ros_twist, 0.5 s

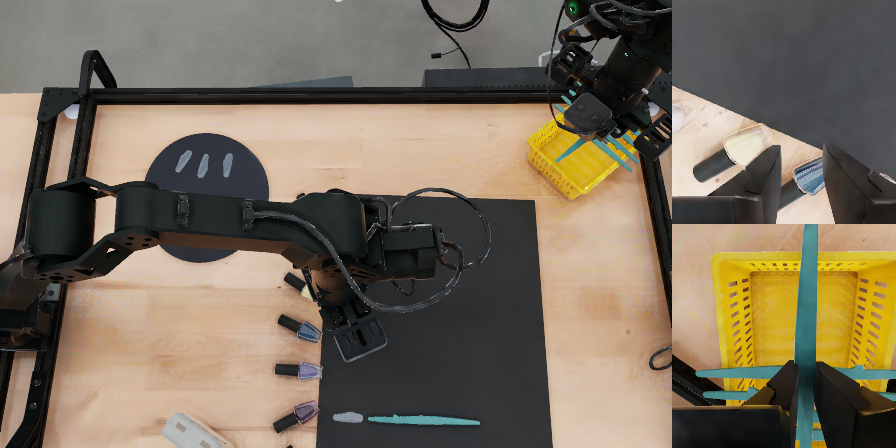R 256 -314 104, -3 -2 -100, 76 65 -4, 6. L 27 40 58, -2 3 -100, -92 -40 0, 18. Camera -192 23 887, 37 2 -93, 1 -100 -2

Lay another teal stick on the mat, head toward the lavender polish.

right_twist: {linear: {x: 0.000, y: 0.000, z: 0.000}, angular: {x: 0.00, y: 0.00, z: 0.00}}
right_gripper: {position: 0.002}
left_twist: {linear: {x: 0.316, y: 0.180, z: -0.017}, angular: {x: 0.01, y: -0.01, z: 1.44}}
left_gripper: {position: 0.019}
